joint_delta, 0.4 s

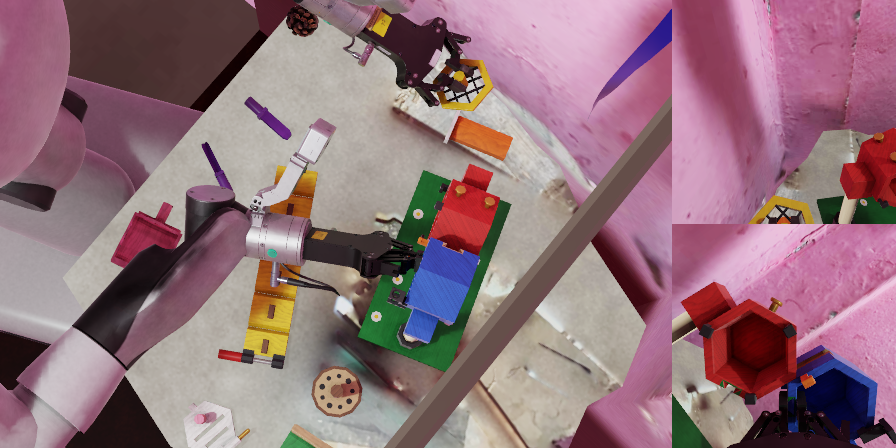R joints 31 23 -77 -92 0 39 -59, 503 -13 164, 99 11 13, -5 -52 85, 8. L joints -3 47 24 -123 -56 30 34, 484 208 173, 90 -14 -41, -16 -99 -2, 13. Camera 459 -202 1343, -5 17 -98, 96 29 0

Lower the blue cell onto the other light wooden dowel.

R496499498508499492497492 L500500500500500500500487
